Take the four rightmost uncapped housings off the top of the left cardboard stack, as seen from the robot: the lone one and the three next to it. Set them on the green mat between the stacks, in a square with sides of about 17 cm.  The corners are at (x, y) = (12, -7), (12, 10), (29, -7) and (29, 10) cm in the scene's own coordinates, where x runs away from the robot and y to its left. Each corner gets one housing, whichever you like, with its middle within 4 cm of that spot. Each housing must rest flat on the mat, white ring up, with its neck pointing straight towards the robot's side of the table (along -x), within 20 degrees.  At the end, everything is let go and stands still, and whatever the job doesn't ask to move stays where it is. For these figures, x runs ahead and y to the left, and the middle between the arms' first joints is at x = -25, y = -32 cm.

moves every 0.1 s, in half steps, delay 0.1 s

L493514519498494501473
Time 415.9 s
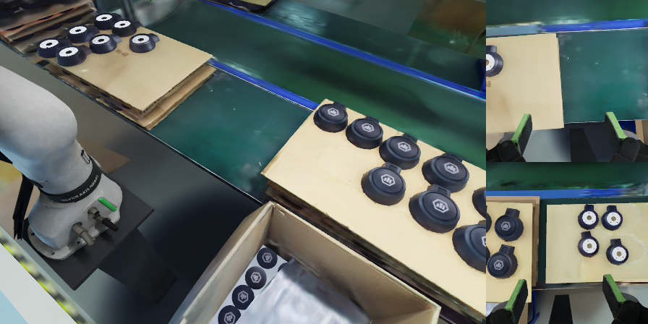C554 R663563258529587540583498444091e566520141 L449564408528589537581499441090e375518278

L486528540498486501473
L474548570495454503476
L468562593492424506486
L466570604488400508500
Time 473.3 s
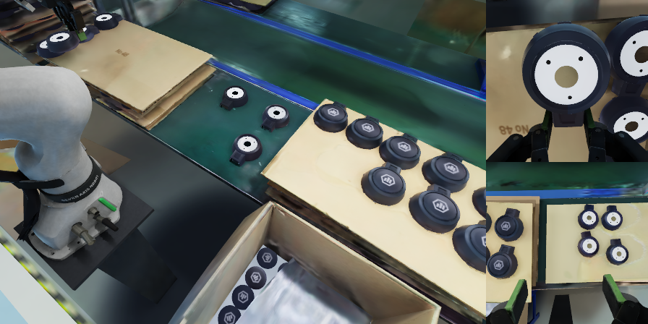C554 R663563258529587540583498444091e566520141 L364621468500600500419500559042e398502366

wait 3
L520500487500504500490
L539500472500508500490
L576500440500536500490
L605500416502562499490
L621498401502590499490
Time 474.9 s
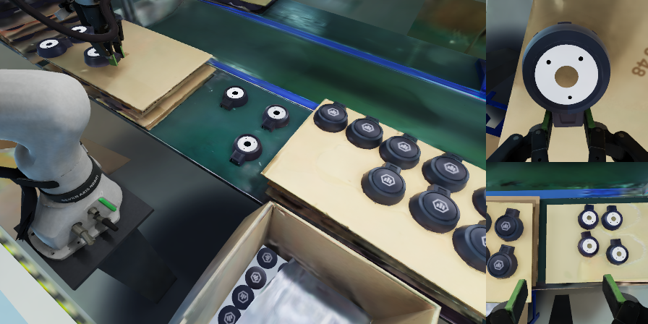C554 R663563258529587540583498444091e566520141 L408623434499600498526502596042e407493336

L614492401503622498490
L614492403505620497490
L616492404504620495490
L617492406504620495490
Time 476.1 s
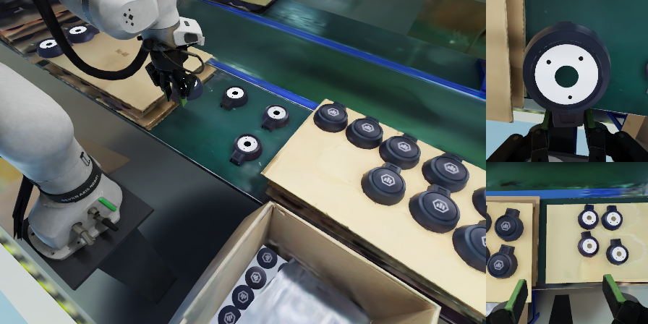C554 R663563258529587540583498444091e566520141 L460627390499600502589502455042e400494316

L534628480494524499490
L519614497494512499490
L515598505494508499490
L513580508496506501490
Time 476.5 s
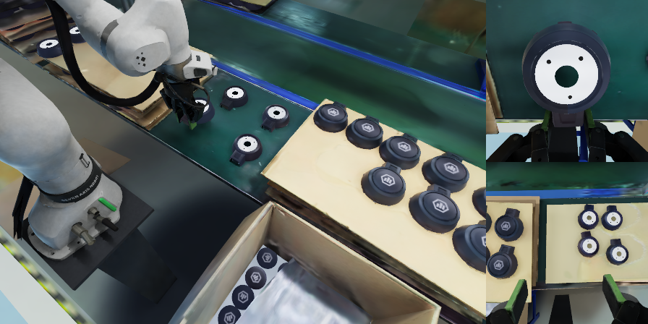C554 R663563258529587540583498444091e566520141 L464643385500600502583501444042e410492329

L512564511496504501490
L513550516
L514540517
L513534520
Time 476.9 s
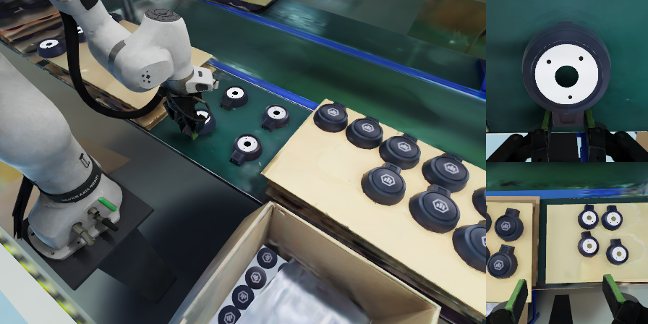C554 R663563258529587540583498444091e566520141 L464652384500600500582500443042e419494339

L512530518
L512524518
L512522518
L512516518
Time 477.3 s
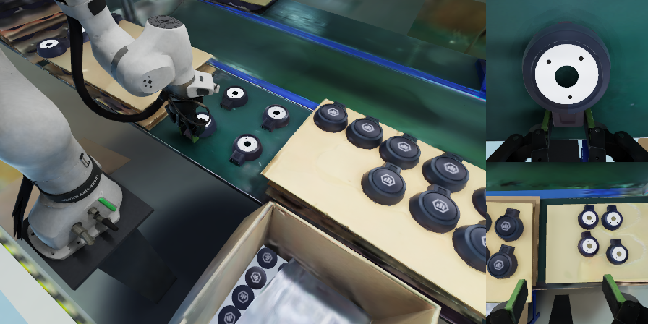C554 R663563258529587540583498444091e566520141 L465655384500600500582500442042e422495342

L510512519
L510510519
L509508518
L509508518
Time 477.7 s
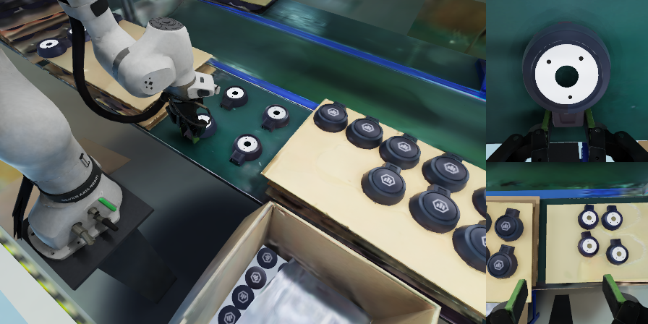C554 R663563258529587540583498444091e566520141 L465656384500600500582500442042e423495344

L509508518
L510508515
L508506509
L507504503
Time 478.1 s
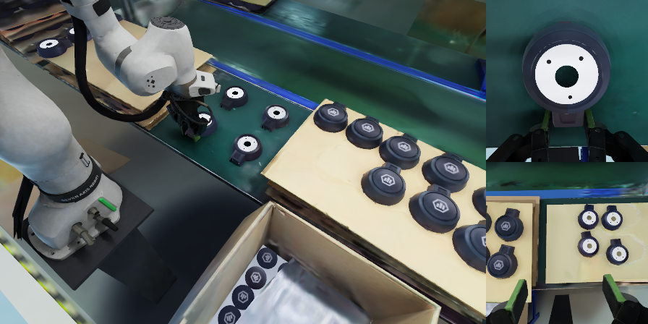C554 R663563258529587540583498444091e566520141 L465656386500600500582500443042e423495345

L503502498
hold
hold
hold
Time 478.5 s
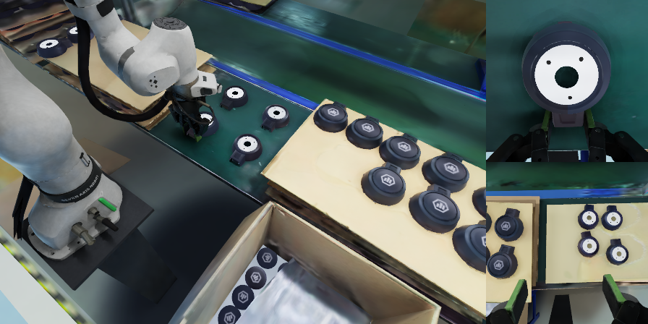C554 R663563258529587540583498444091e566520141 L466657387500600500582500443042e424496347

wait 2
L496498498
L496498498
L496498498
L496498498
L496498498500500500540
L496496498500500500540
L496496498500500500540
